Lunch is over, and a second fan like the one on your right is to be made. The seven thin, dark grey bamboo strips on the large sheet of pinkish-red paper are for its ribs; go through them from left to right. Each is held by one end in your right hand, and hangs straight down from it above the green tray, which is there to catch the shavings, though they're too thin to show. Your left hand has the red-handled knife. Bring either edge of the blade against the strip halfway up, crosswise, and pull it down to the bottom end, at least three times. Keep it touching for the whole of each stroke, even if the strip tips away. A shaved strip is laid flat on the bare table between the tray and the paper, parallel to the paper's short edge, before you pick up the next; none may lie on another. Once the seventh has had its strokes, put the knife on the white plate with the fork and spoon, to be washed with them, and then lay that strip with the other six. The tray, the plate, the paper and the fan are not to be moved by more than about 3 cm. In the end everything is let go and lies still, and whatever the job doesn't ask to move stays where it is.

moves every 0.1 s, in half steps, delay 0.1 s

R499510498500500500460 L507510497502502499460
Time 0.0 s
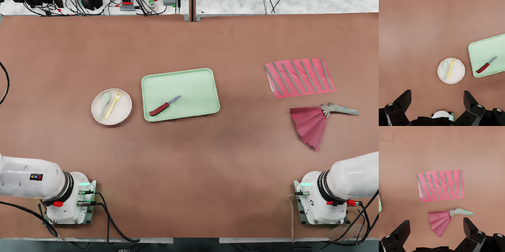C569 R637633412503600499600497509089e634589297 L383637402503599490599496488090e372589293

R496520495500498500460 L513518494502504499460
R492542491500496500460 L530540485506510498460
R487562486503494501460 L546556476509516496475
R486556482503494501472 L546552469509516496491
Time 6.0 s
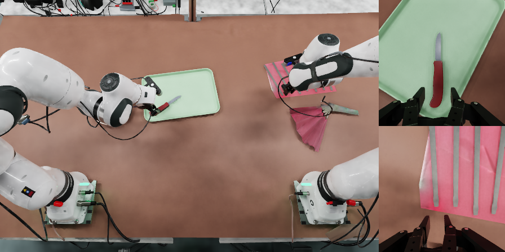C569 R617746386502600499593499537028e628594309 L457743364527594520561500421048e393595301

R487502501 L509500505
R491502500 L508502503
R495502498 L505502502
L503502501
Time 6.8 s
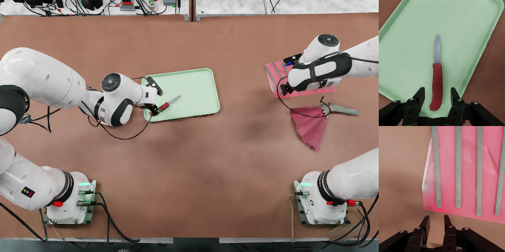C569 R616746386500600500593500536028e628594309 L458743364527594521560500420048e394595302

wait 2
R501504506 L502504504
R498506512 L505508507500502500500
R497508512 L506508508
R496510517 L508512509
R494512522 L507516512500504500500
R495510524 L507516510
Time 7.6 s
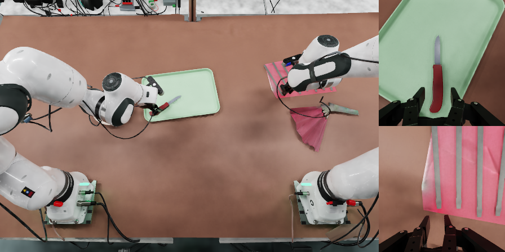C569 R616747386500600500593500536028e628594310 L459744365527594520559500420048e394596303

R494512527 L507518510500506500500
R492512527 L504520509500506500500
R493512525 L502516510500506500500
R493512525 L500518509
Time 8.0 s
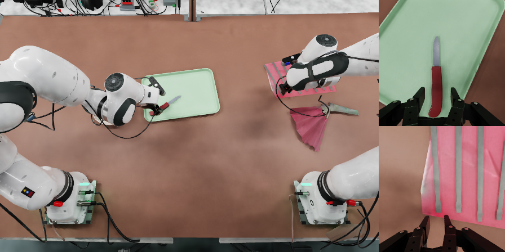C569 R615749388500600500593500536028e628595312 L460746366528594520558500419048e395597306

R491512526 L497518508
R493510525 L499516507
R493512523 L498518505
R494516522 L498520505
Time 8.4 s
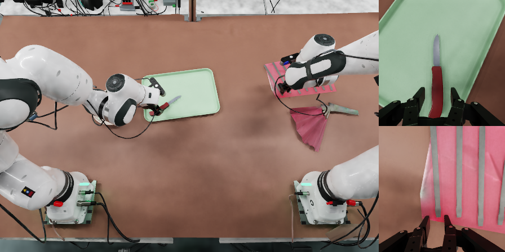C569 R615750390500600500593500536028e627596314 L460749366528594520558500419048e396599308

R495514519 L498518505
R495518518 L498512505
R496518515 L498508505500506500500
R495516513 L498502505500506500500
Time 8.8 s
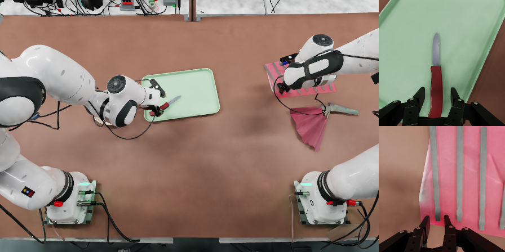C569 R615752391500600500593500536028e627598316 L460751366528594520559500419048e397600310

R497516512 L496500506502506499500
R497518512 L497500503
R497520512
R497520512
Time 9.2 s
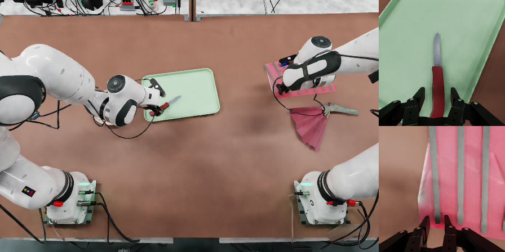C569 R615754391500600500593500536028e627599318 L460751367528594520557500418048e397600310

R497522512
R497522512
R497522512
R497522512
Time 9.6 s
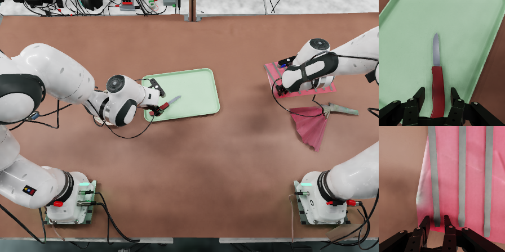C569 R615757391500600500593500536028e627600320 L460751367528594519556500417048e396601311

R500500500 L500500500
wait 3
R500496500 L498508501
R500494500 L498514501
R500492500 L498516501
R499492503 L498520501
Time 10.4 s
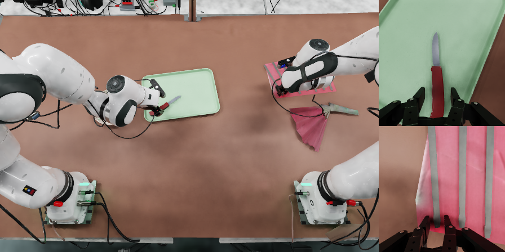C569 R615758391500600500593500536028e626601321 L460752367529594520556500417048e397601312

R498494505 L499520503
R496494506 L500518504
R496496506 L502514506
R496498506 L503508507
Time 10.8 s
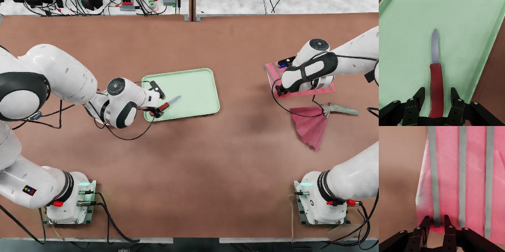C569 R615758391500600500593500536028e626601321 L460755366528594519556500417048e397602313

R496498506 L501504508
R496498506 L501500508
R496498506 L501500506
R496498506 L501500506
R498498505 L501500506
R498498505 L500502504
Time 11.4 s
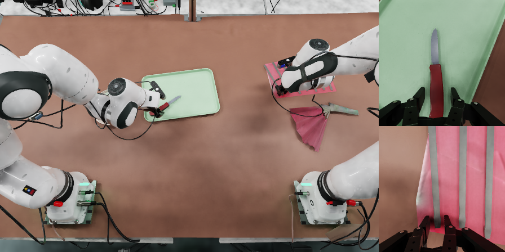C569 R614757392500600500593500536028e626601321 L460755367529594520556500417048e398603314

hold
hold
hold
hold
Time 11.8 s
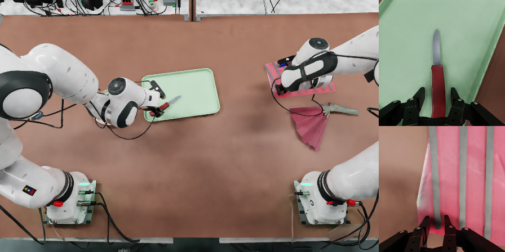C569 R614757392500600500593500537028e626601321 L460755367529594520557500418048e398603314

hold
hold
R502502499
R502504499
